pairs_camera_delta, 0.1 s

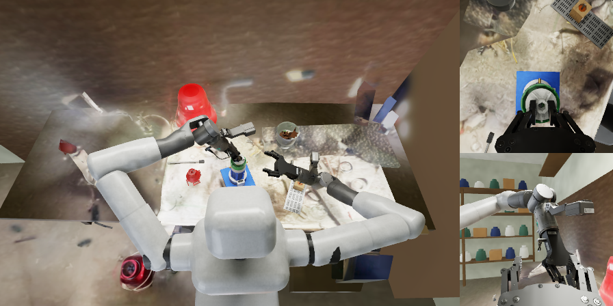R 141 32 935, -90 -33 -28, 16 -84 51, 68. L 39 13 1045, 47 32 82, 33 80 -50, 18. Camera 1135, -1 -52 -86

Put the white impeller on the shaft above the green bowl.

R: position x=+0 y=+0 z=+0 grip=+1 | L: position x=-1 y=+4 z=+7 rotation rx=+0.1 ry=-0.1 rz=+0.1 grip=-18
